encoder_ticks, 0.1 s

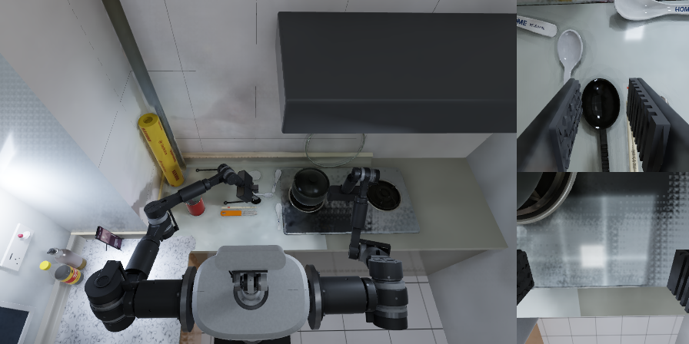R joints -68 74 101 -108 13 132 -6, 482 -437 146, 0 0 -100, -3 -100 0, 80. L joints 24 93 -10 -56 -84 60 40, 561 -25 92, -2 -53 -85, -100 4 1, 28. Camera -130 -2 1444, 52 -3 -85, -2 -100 2
1273,2896,3196,821,2196,3544,1979,80,2320,3109,1935,1416,1089,2730,2506,28

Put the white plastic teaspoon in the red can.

1269,2897,3196,818,2196,3544,1980,80,2392,3096,1840,1450,1113,2656,2554,28
